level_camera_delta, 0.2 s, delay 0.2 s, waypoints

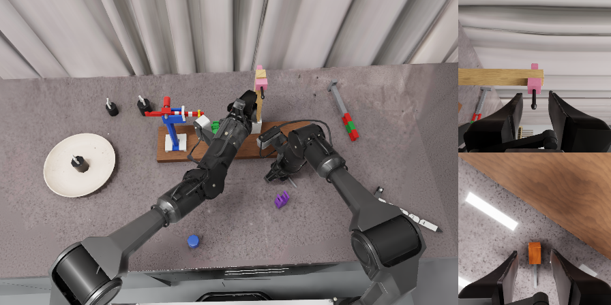R 149 827 364, -7 99 12, 79 -2 61, 40. L 50 599 430, 46 0 89, 0 -100 1, 32. Camera 852, 0 89 45, 100 0 0

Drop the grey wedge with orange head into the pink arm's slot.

R499509499497500498499 L500499500501500500501
